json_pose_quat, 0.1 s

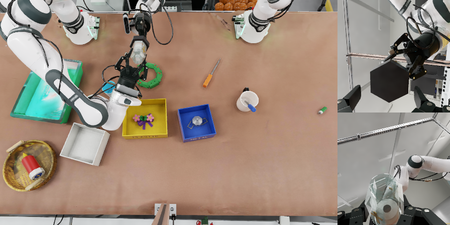R 364 -103 339, -76 41 51, 15 87 -47, 55. L 276 -100 309, 94 3 34, 34 0 -94, 88. Camera 860 33 1039, -32 -1 -95, 0 100 -1
{"right": {"position": [0.364, -0.103, 0.339], "rotation": [0.868, -0.255, -0.424, 0.037], "gripper": 0.055}, "left": {"position": [0.276, -0.100, 0.309], "rotation": [0.586, -0.415, 0.395, -0.573], "gripper": 0.088}}

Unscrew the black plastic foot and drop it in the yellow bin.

{"right": {"gripper": 0.015}, "left": {"position": [0.274, -0.101, 0.310], "rotation": [0.584, -0.409, 0.402, -0.574], "gripper": 0.089}}
